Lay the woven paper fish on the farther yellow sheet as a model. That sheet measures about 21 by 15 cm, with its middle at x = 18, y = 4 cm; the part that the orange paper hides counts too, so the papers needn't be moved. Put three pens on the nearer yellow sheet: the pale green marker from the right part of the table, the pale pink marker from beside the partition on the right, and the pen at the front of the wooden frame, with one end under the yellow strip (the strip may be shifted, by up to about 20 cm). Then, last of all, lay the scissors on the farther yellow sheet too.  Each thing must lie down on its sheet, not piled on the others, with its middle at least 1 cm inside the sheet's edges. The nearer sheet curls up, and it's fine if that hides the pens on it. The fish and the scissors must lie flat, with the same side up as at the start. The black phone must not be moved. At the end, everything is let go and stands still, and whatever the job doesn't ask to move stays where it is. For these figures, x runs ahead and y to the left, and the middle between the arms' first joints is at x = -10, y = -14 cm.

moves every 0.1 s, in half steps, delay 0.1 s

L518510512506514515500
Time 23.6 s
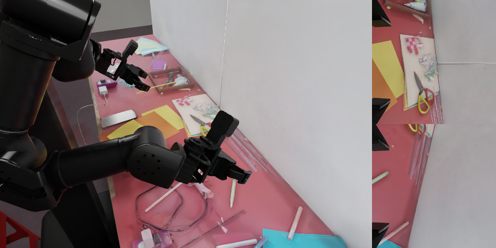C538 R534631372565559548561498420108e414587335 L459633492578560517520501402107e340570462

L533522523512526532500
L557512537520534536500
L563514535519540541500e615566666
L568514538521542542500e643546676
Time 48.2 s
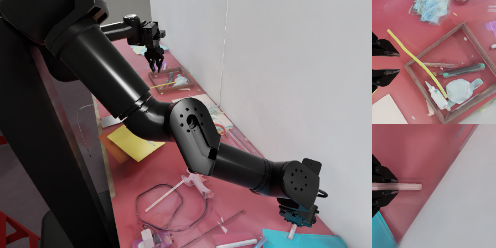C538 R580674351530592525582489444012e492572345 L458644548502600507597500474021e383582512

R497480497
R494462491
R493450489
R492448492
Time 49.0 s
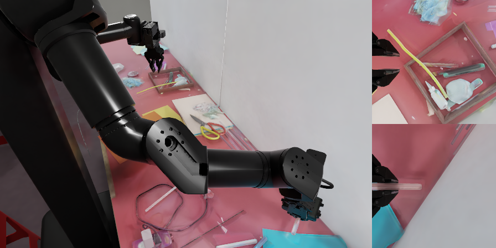C538 R579663350530592525582489444011e484574332 L458644548502600507597500474021e383582512

hold
R479496514501496502490
R458490528501488502490
R426488548499478502490
R404488560499474502490
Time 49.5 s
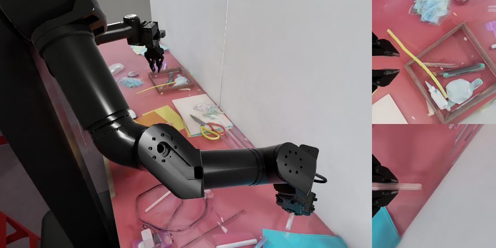C538 R573661354527592527585490449011e480575328 L458644548502600507597500474021e383582512

R387494573501470502490
R381498574499468504490
R379500575499466504490
R379500577499466502490
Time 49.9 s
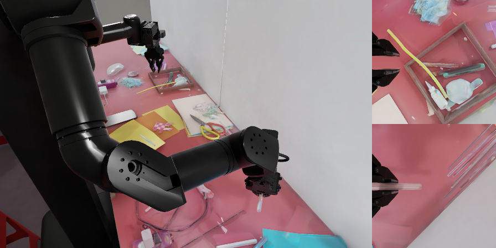C538 R552659369520593532594491468011e468576319 L458644548502600507597500474021e383582512

R377502575499468504490
R380502579501468504490
R379502577499466502490
R379502577499466502490
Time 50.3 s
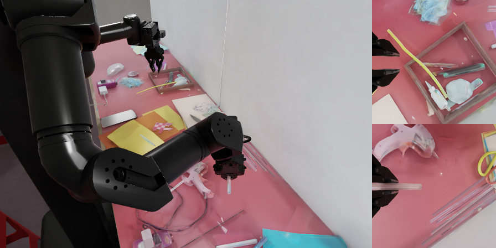C538 R525658386510593535599492493011e461576315 L458644548502600507597500474021e383582512

R378502579501466504490
R379502577501466504490
R378502579499464504490
R378502581500462506490
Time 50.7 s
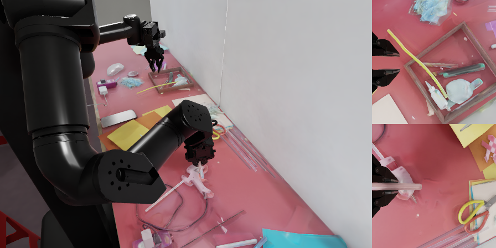C538 R505659399501593536599494514011e459577316 L458644548502600507597500474021e383582512

R381502584501460504490
R383502582501460504490
R381502582501460504490
R385504581501460504490
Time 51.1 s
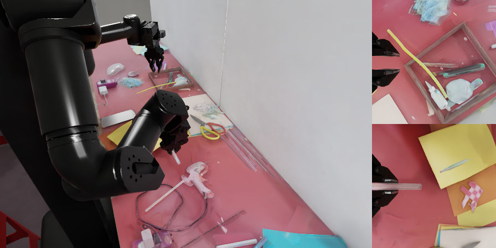C538 R481659415488593533591497541011e460582322 L458644548502600507597500474021e383582512

R382504580501460504490
R384504578501460502490
R398510568501460504490
R412518560501462504490
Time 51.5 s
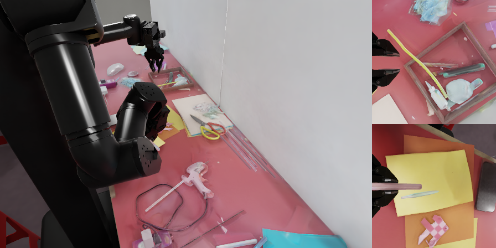C538 R457660431477593529576499565011e460588334 L458644548502600507597500474021e383582512

R445534541500478500490
R458544529500490500490
R480544511
R490536503
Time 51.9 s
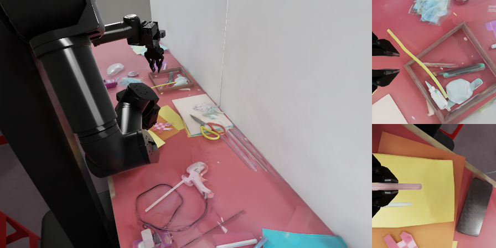C538 R447667439472593526567499575011e460592343 L458644548502600507597500474021e383582512

R498526499
R498518501
R501508502500500500514
R501504502500500500513
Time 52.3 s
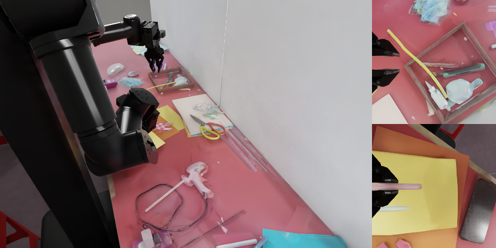C538 R446672439472593525566500575013e459592345 L458644548502600507597500474021e383582512

R501500502500500500511
hold
hold
hold
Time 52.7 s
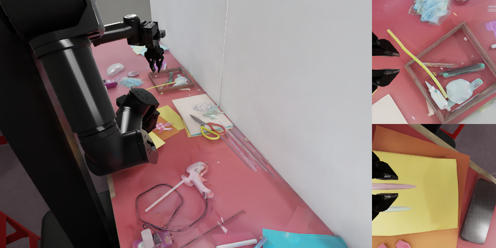C538 R446672439472593525566500575023e459592344 L458644548502600507597500474021e384581513

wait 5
R502474499 L508510525500502500500
R502450499 L516520547
R512422489502502499500 L525534574502504499500e546460558
R522406474502504499500 L530546585500506500500e568452563
R552420445499518498500 L518556578
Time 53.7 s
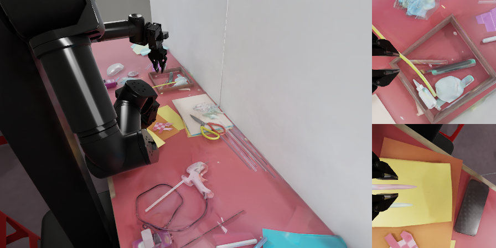C538 R447660437472593525567501574023e460591341 L462650558503600507596499471021e390578519

R575440421499530498500 L520562555
R584462402498532499500 L513554528
R587472399498530499500 L508544508
R589476398498530499500 L504524501
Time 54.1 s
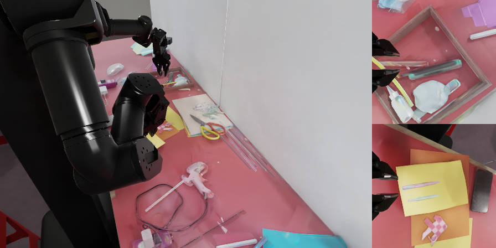C538 R462649421478593529580500560023e462583325 L464661569502600507596500471021e403573524

R589476398498532499500 L501508498
R586478401498530499500
R584478402498528499500
R572480417499524496500
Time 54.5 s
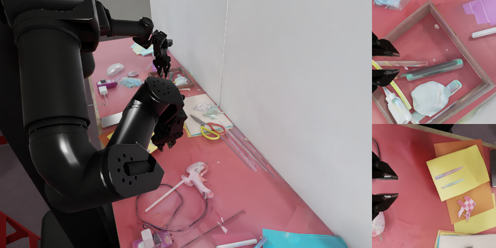C538 R480644401485593532591501541023e460570309 L465663569502600507596500471021e405573524

R561484431497520497500
R536490454498512501500
R527494468499508498500
R512500482
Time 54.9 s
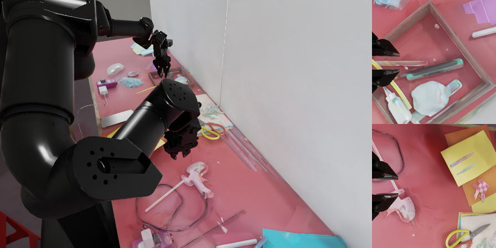C538 R491641390490594533596500529023e459561302 L465663568502600507596500471021e405573524

R502502491
hold
hold
hold
